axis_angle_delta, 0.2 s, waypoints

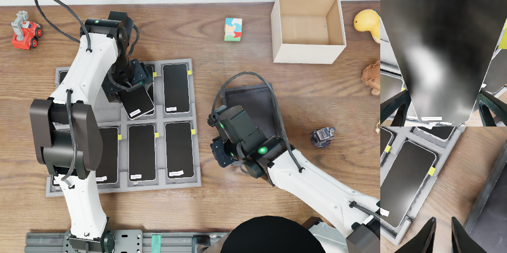R 254 -50 79, 36 35 -86, 52 -84 -12, 19. L 392 186 94, -8 -7 -99, 46 -89 2, 76. Camera 18 15 885, 33 1 -94, 0 -100 -2

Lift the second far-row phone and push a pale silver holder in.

right position: 0.4 -2.5 0.4; rotation: -0.12 0.37 -0.92 9.1; gripper: 2.0
left position: 1.2 4.1 -1.6; rotation: 0.06 0.09 -0.99 12.0; gripper: 6.0
